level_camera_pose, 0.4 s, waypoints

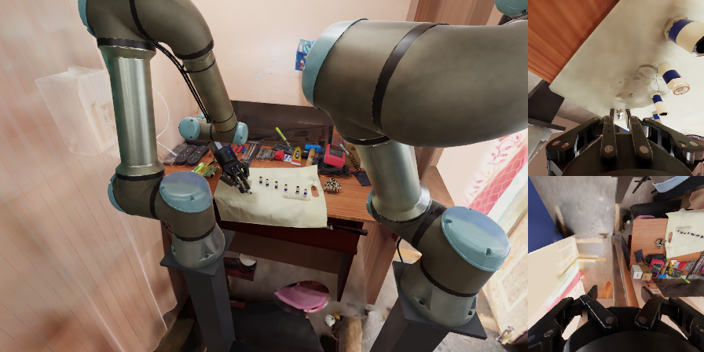R 562 168 693, 11 89 45, -97 -1 26, 88. L -77 582 779, 52 72 -46, 67 0 75, 24. Camera 600, 0 56 83, 100 1 0
R641542423511589545403499526088 L481645445552572454567500575024

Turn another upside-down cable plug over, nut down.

L482645443520596482567500575024
